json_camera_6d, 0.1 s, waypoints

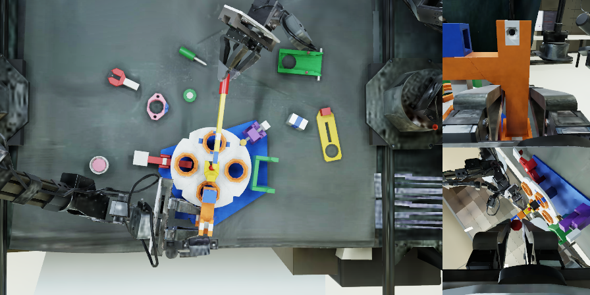R 9 -132 704, -43 88 19, 56 9 83, 16. L -37 148 753, 99 16 6, -15 99 -4, 24. Camera 852, 6 -3 -100
{"right": {"position": [0.009, -0.132, 0.704], "rotation": [-0.710, -0.463, 0.531, 0.556, 0.094, 0.826], "gripper": 0.016}, "left": {"position": [-0.037, 0.148, 0.753], "rotation": [0.064, -0.035, -0.997, -0.154, 0.987, -0.044], "gripper": 0.024}}

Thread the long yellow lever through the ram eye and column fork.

{"right": {"position": [0.007, -0.120, 0.703], "rotation": [-0.711, -0.463, 0.529, 0.553, 0.098, 0.828], "gripper": 0.000}, "left": {"position": [-0.033, 0.140, 0.754], "rotation": [0.063, -0.031, -0.998, -0.130, 0.991, -0.039], "gripper": 0.000}}
